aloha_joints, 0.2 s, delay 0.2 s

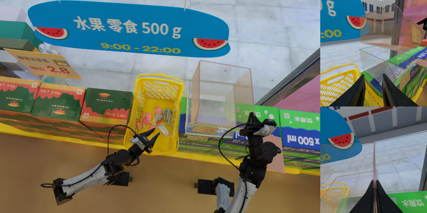R joints -19 54 73 -23 -22 10, 307 -355 560, 100 3 -7, 2 -98 -21, 3. L joints -58 49 42 10 -17 0, 215 57 475, 75 -66 6, -66 -75 2, 29. Camera 0 4 1408, 35 4 -94, 9 -100 -1
[-1.015, 0.847, 0.738, 0.176, -0.301, 0.006, 0.29, -0.339, 0.936, 1.267, -0.407, -0.375, 0.180, 0.03]

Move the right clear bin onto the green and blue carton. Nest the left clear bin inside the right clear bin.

[-0.992, 0.836, 0.727, 0.154, -0.237, 0.013, 0.30, -0.325, 0.905, 1.232, -0.372, -0.347, 0.200, 0.00]
